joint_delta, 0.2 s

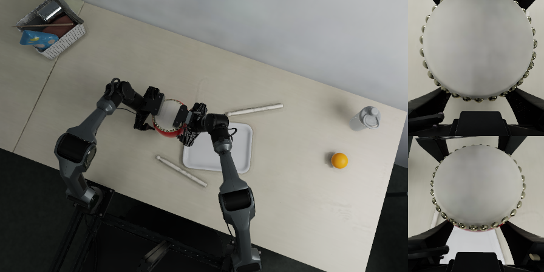R joints 27 130 -108 31 60 -68, 373 70 97, -2 50 -87, 100 -1 -3, 100. L joints -2 112 -74 -33 60 101, 368 192 91, 3 -44 -90, -100 -10 1, 100. Camera 120 -106 1387, 18 8 -98, 37 -93 0

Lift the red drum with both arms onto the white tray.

R470445582528487444500 L436492481496497439499
